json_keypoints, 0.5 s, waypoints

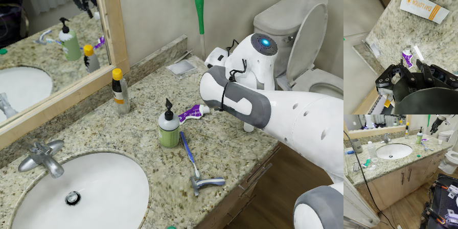R 705 414 117, 24 34 -91, -83 -41 -37, 50. Camera 8 336 879, 60 18 -78, 30 -95 1
{"arm": {"points": [676.9, 373.7, 225.9, 734.6, 428.6, 129.6, 676.4, 399.6, 103.6]}}

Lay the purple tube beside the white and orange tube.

{"arm": {"points": [699.7, 359.6, 201.5, 748.1, 418.5, 102.5, 693.6, 382.2, 78.7]}}
